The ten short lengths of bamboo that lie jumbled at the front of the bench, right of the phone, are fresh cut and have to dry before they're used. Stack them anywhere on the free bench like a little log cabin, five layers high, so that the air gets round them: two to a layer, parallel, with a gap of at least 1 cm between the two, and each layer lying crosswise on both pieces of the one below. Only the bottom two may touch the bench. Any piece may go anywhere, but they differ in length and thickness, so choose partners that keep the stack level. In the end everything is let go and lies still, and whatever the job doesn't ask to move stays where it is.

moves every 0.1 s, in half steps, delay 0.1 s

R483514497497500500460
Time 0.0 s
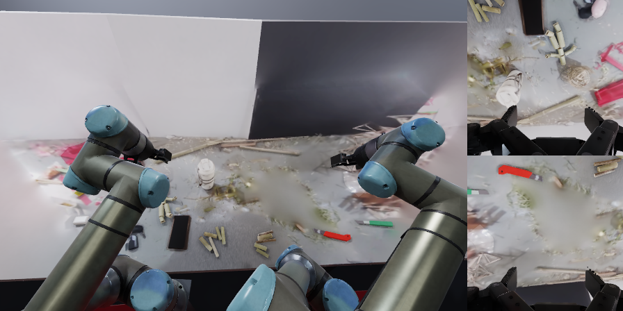C544 R605632376499588548400498502088 L432634381501589546400498506088

R467526494494500499460
R429556486490500500460
R404576482486500500461
R383592477483500500477
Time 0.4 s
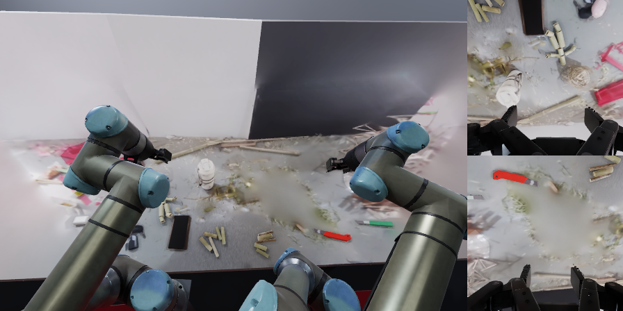C544 R595641374499590543400498503047 L432634381501589546400498506088

R383592477480500499485
R382594476480500499500
R383596477481500501500
R381596477483500500500
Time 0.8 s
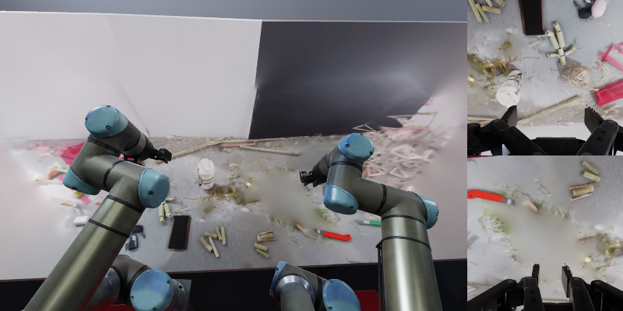C544 R574657370499595532400498503032 L432634381501589546400498506088

R382594478483500500500
R381594477482500498500
R383594477480500499500
R382596476480500499500
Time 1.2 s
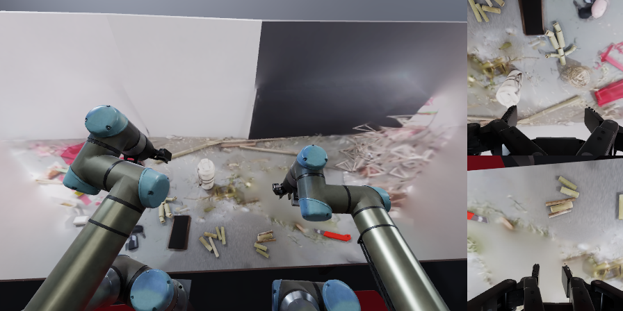C544 R552675366500598521400499504032 L432634381501589546400498506088

R382594476483500500500
R382594476483500500500
R382594476482500498500
R388590477482500498500
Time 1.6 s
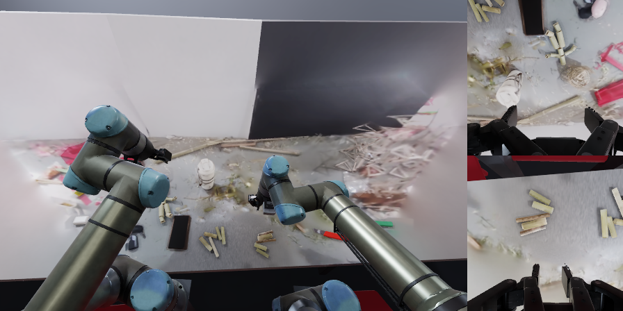C544 R531692362500600509400500504032 L432634381501589546400498506088

R390586480483500500500
R419562486488500501500
R444544490491500501500
R475516496
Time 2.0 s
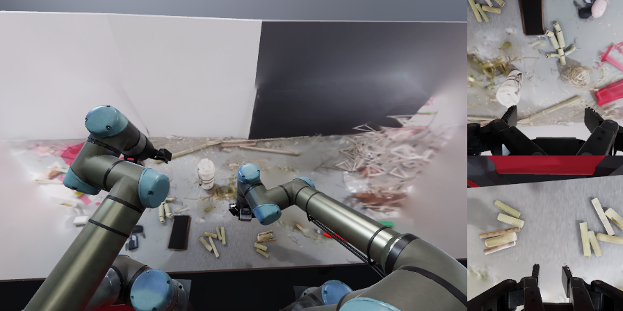C544 R516704359500600501400500504032 L432634381501589546400498506088

R488508496
hold
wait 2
R486508488500494500491
R475518479500488500491
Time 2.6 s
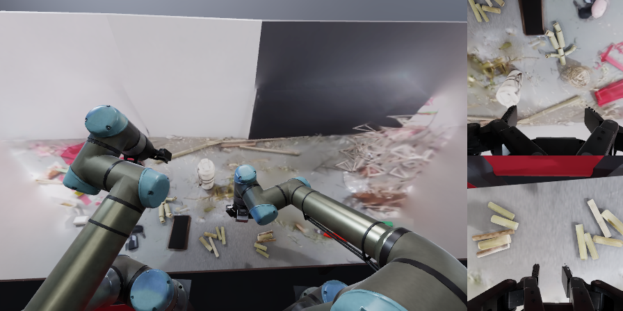C544 R514706358500600500400500504032 L432634381501589546400498506088

R448540454500472500492
R432554438500462500500
R416566423500454500500
R416566423500456500500
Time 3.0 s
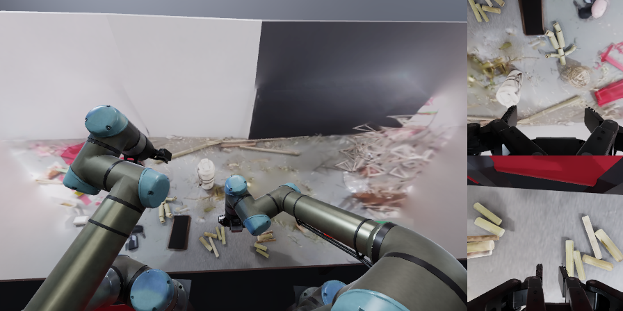C544 R503714348500600500401500483023 L432634381501589546400498506088

R420564425499456498500
R423560430499458498500
R443546447500468500500
R460530465500480500500
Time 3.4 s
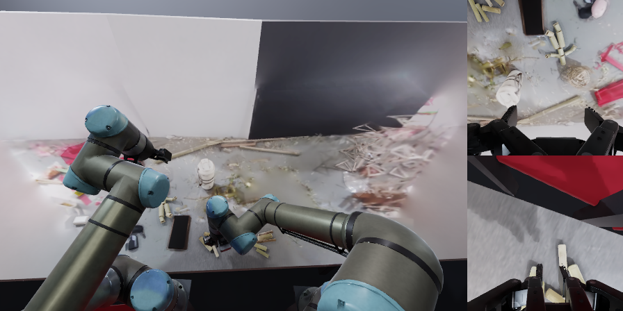C544 R490724337500600500408500461023 L432634381501589546400498506088

R484514484500492500500
R493506493
hold
hold
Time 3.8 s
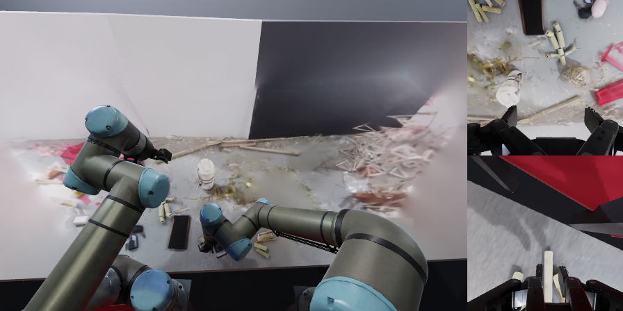C544 R486726333500600500411500455023 L432634381501589546400498506088

hold
R500518500
R500536500
R500540500
R500530500
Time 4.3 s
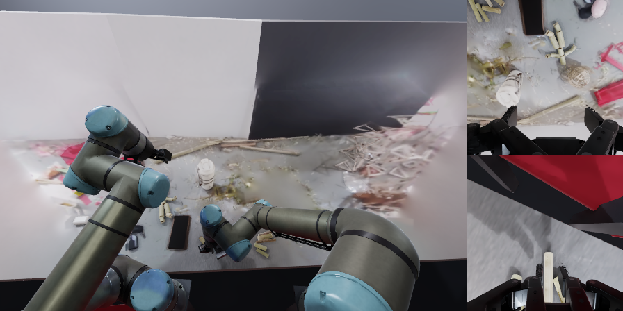C544 R486730333500600500411500455023 L432634381501589546400498506088

R500522500
R500522500
R500516500
R500512500
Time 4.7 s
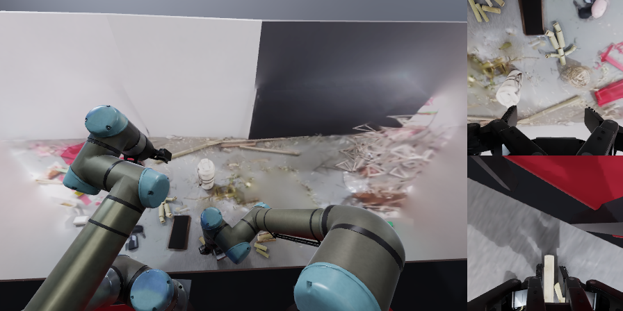C544 R486735334500600500411500455023 L432634381501589546400498506088

R502504499500498500476
R502502499500498500476
R502500499500498500477
R500500500500500500488
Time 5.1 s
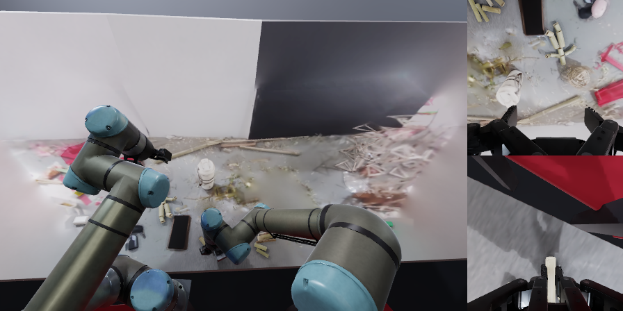C544 R486735333500600500411500454012 L432634381501589546400498506088

R500500500500500500488
R501498502500500500488
R501482502
R500464500
R509454513
R519456523500498500490
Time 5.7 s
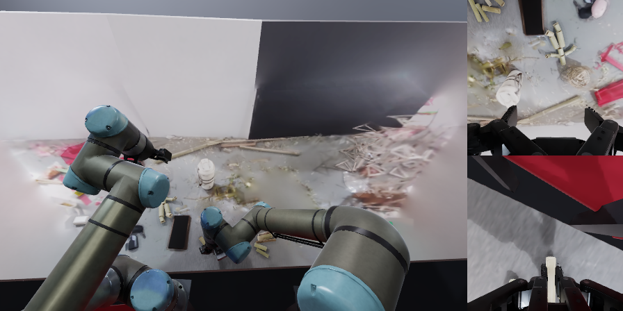C544 R487730333500600500411500454012 L432634381501589546400498506088

R549474551500492500490
R569488569501486502490
R598500593500482500490
R607500603500482500490
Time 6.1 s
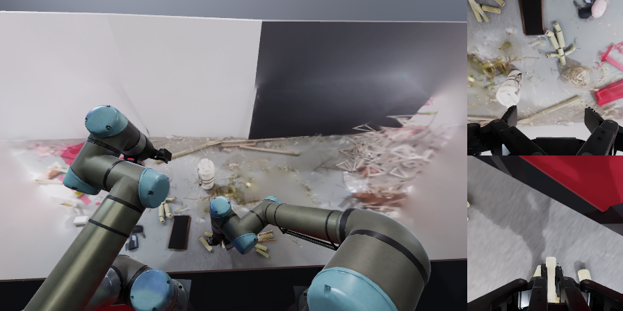C544 R498727344500600500415500448012 L432634381501589546400498506088

R615500610500482500490
R615500610500482500490
R608506605500480500490
R603512601500482500490
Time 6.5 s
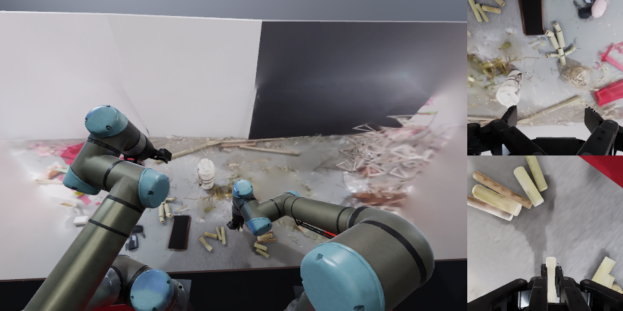C544 R516727362500600500421500439012 L432634381501589546400498506087

R578522575500486500490
R555522554500492500490
R525516524
R511506512
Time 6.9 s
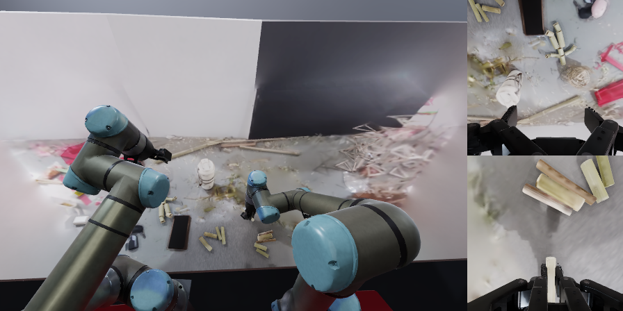C544 R530731375500600500426500432012 L432634381501589546400498506087

hold
hold
R501512502
R501522502
R501526502
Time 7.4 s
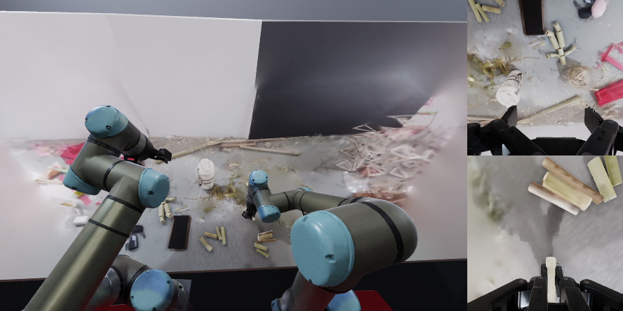C544 R529732375500600500426500432012 L432634381501589546400498506087

R500518500
R502510499500500500514
R502506499500500500512
R502502499500500500512
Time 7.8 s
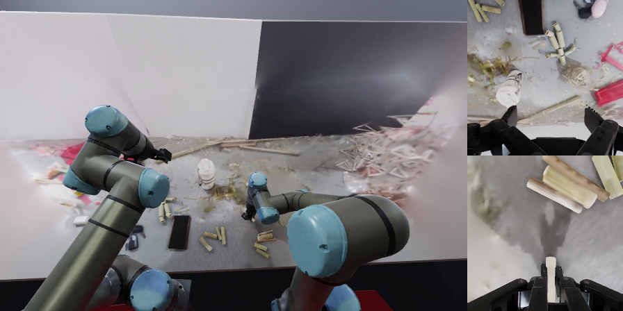C544 R529735375500600500426500432020 L432634381501589546400498506087

hold
hold
hold
R500484500
R500468500
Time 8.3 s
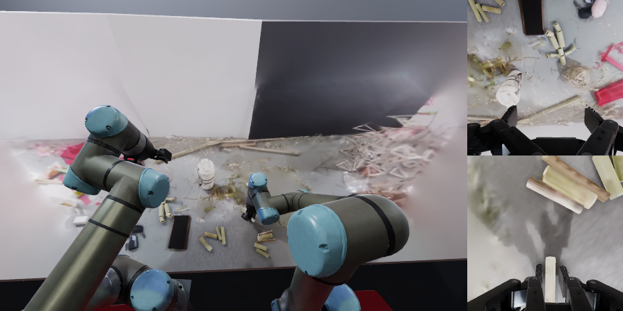C544 R530735375500600500426500432024 L432634381501589546400498506087

R506456488500498500500
R510460473500494500500
R524472434500488500500
R533486405501482502500
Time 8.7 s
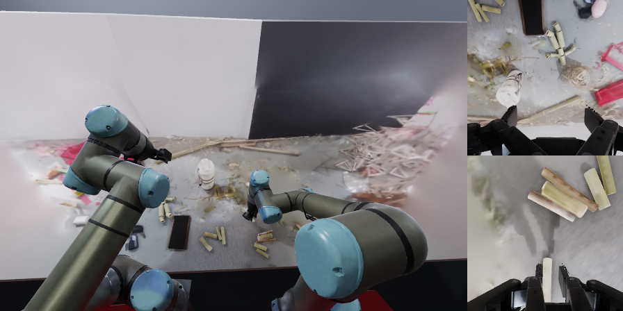C544 R531727370500600500429500430024 L432634381501589546400498506087

R545494370501476502500
R549496358503472500500
R551496354502472499500
R551498361500474500500
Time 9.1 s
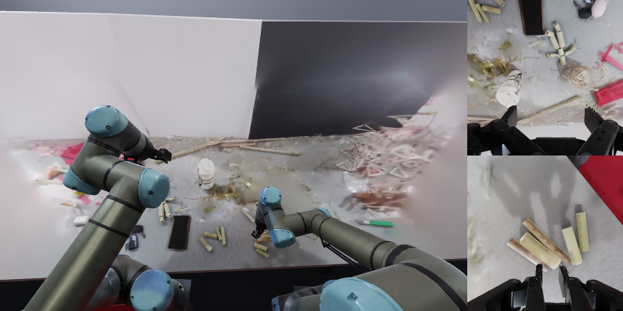C544 R540727345500600501441500419024 L432634381501589546400498506087

R538500397500480500500
R525500428500486500500
R511500470
R505500487
